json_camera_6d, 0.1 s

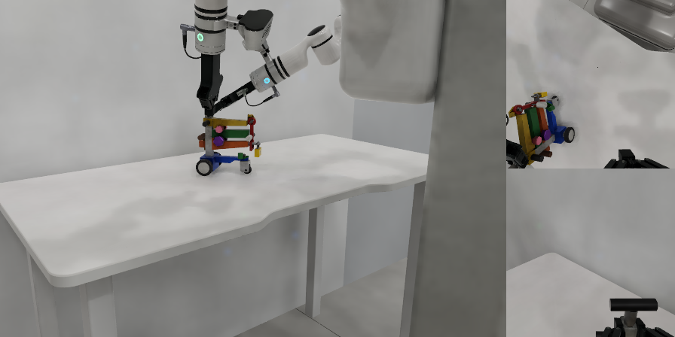R -108 -149 1174, -83 46 31, 21 -25 94, 18. L -89 -119 930, -8 77 63, -27 59 -76, 0. Camera 318, 0 -97 -26
{"right": {"position": [-0.108, -0.149, 1.174], "rotation": [-0.516, -0.849, -0.113, 0.208, -0.253, 0.945], "gripper": 0.018}, "left": {"position": [-0.089, -0.119, 0.930], "rotation": [0.959, 0.230, -0.166, -0.273, 0.592, -0.759], "gripper": 0.000}}

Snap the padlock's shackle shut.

{"right": {"position": [-0.090, -0.146, 1.172], "rotation": [-0.521, -0.846, -0.116, 0.206, -0.257, 0.944], "gripper": 0.000}, "left": {"position": [-0.089, -0.119, 0.930], "rotation": [0.959, 0.231, -0.165, -0.273, 0.592, -0.758], "gripper": 0.000}}
